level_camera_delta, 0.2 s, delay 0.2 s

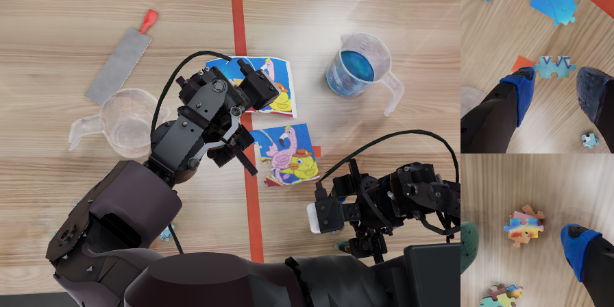R 314 840 176, -21 98 -5, -20 0 98, 53. L 112 768 286, 17 98 13, 62 0 -78, 27. Camera 853, 16 93 32, 99 -17 0

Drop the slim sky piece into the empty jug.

R501502501500501499501 L446466509500487500498
